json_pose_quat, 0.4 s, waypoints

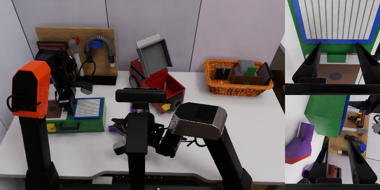R 236 101 81, 52 83 -17, -2 21 98, 29. L 297 292 93, 1 -11 -99, -100 -7 0, 56. Camera -385 -19 859, 70 2 -71, 3 -100 0
{"right": {"position": [0.236, 0.101, 0.081], "rotation": [0.218, 0.164, 0.747, 0.606], "gripper": 0.029}, "left": {"position": [0.297, 0.292, 0.093], "rotation": [0.037, 0.731, -0.680, 0.039], "gripper": 0.056}}

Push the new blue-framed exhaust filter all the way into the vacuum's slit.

{"right": {"position": [0.236, 0.102, 0.082], "rotation": [0.218, 0.164, 0.746, 0.607], "gripper": 0.030}, "left": {"position": [0.300, 0.254, 0.092], "rotation": [0.033, 0.729, -0.682, 0.048]}}
